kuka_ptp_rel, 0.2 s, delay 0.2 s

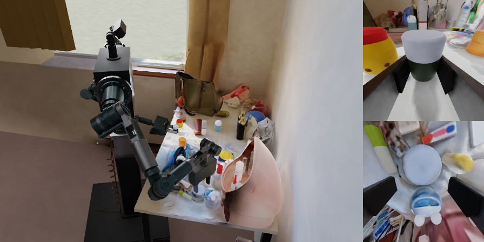R joints -59 41 46 -104 56 94 -85, 393 -382 65, 0 1 -100, 84 55 1, 79. L joints -38 -108 115 -105 12 -13 21, 326 185 15, 93 -26 -26, -27 -96 0, 37. Camera 149 -1369 1162, 11 82 -56, 99 -14 0

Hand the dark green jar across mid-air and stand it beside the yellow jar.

R: PTP_REL {A1 -0.23, A2 0.15, A3 -0.11, A4 0.36, A5 -0.28, A6 -0.40, A7 -0.17}
R: GRIP(79.6)
L: GRIP(32.3)
